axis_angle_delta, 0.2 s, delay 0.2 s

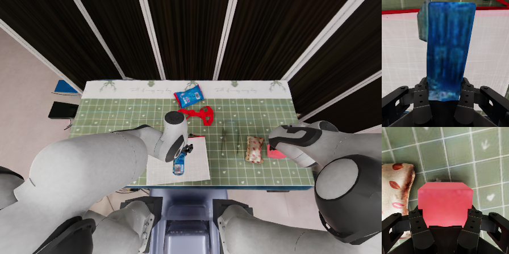R 354 -490 49, 0 0 -100, -15 -99 0, 56. L 310 44 66, -19 -1 -98, 11 -99 -1, 42. Camera 153 -18 855, 37 1 -93, 4 -100 0

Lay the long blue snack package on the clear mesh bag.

right position: 0.0 0.0 0.0; gripper: 1.6
left position: -1.6 5.8 1.3; rotation: -0.18 -0.98 0.06 2.4; gripper: 0.2
